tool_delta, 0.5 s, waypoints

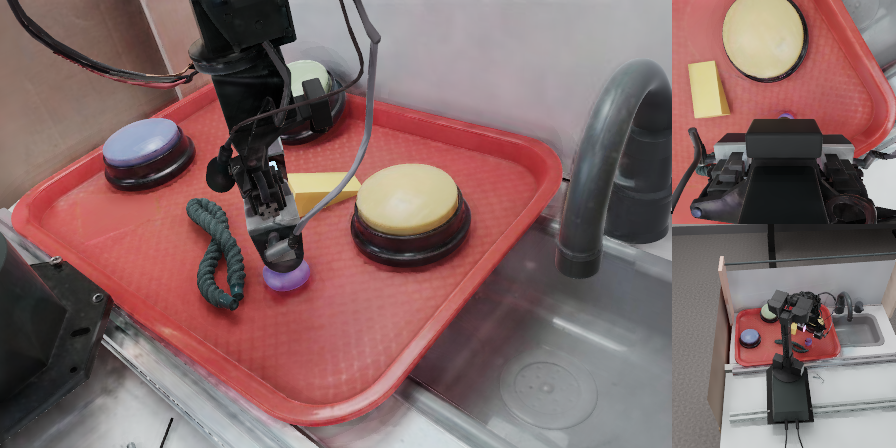R -82 228 303, -1 100 0, 21 0 -98, 40. Camera 302, -11 63 77, 98 18 0

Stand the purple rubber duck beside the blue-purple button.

R495502517501502499501
